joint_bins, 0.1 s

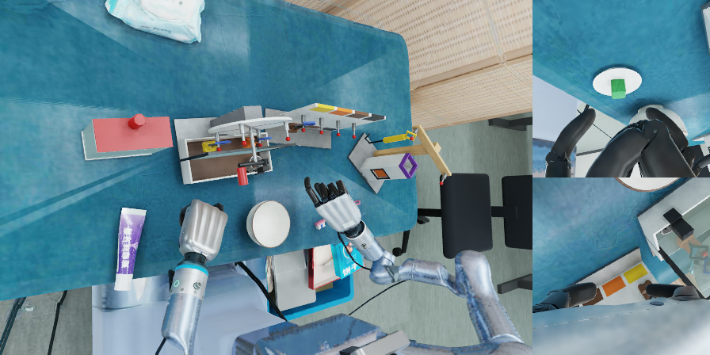R joints 30 -102 2 -68 -112 78 -57, 360 -101 115, 63 19 -76, 26 86 44, 51, tips -10 91 123, -25 131 144, -25 80 84, -39 82 69, -57 80 61. L joints -25 -75 2 -112 71 59 41, 275 174 74, -19 -58 -79, 89 -43 10, 47, tips 30 89 122, 56 125 142, 46 80 85, 53 84 62, 67 80 48. Camera 347 493 797, 4 -56 -83, -4 -83 55

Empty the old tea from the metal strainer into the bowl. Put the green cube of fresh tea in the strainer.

134 126 129 128 127 121 116 111 128 128 128 128 128 128 128 128 128 128 128 128 128 128 128 122 123 128 126 116 127 139 111 128 128 128 128 128 128 128 128 128 128 128 128 128 128 128
